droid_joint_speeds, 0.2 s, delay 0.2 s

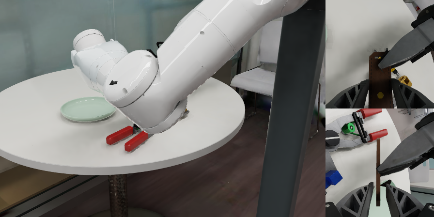R joints 0 -49 -41 -84 -10 -28 -7, 460 -23 96, 18 81 -56, 30 49 82, 22. L joints 56 -56 -46 -85 -59 57 -27, 444 10 97, 10 -77 -64, -63 -54 55, 29. Camera -180 770 465, 53 -75 -39, -82 -58 0

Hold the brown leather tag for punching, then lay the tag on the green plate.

[0.01, 0.01, 0.00, 0.00, 0.01, 0.00, 0.00, 1.00, 0.00, 0.00, 0.00, 0.00, 0.00, 0.00, 0.00, 1.00]
